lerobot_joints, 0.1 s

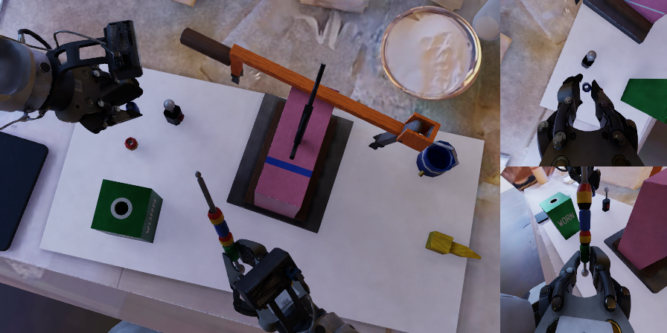R joints -19 -50 -38 -116 -20 25 -24, 249 61 72, 38 87 -31, 87 -45 -19, 16. L joints 57 -19 -42 -100 27 -33 -32, 388 269 74, 27 -55 -79, -83 -54 10, 15. Camera 222 25 864, 18 7 -98, 36 -93 0
{"right_j1.pos": -19.1, "right_j2.pos": -50.5, "right_j3.pos": -38.2, "right_j4.pos": -116.1, "right_j5.pos": -20.1, "right_j6.pos": 24.7, "right_j7.pos": -24.1, "right_grip.pos": 14, "left_j1.pos": 57.0, "left_j2.pos": -18.9, "left_j3.pos": -41.6, "left_j4.pos": -100.2, "left_j5.pos": 27.4, "left_j6.pos": -32.5, "left_j7.pos": -32.2, "left_grip.pos": 12}

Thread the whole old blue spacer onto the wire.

{"right_j1.pos": -19.1, "right_j2.pos": -50.5, "right_j3.pos": -38.2, "right_j4.pos": -116.1, "right_j5.pos": -20.1, "right_j6.pos": 24.7, "right_j7.pos": -24.1, "right_grip.pos": 0, "left_j1.pos": 53.8, "left_j2.pos": -16.7, "left_j3.pos": -43.4, "left_j4.pos": -105.3, "left_j5.pos": 13.7, "left_j6.pos": -33.1, "left_j7.pos": -39.9, "left_grip.pos": 0}
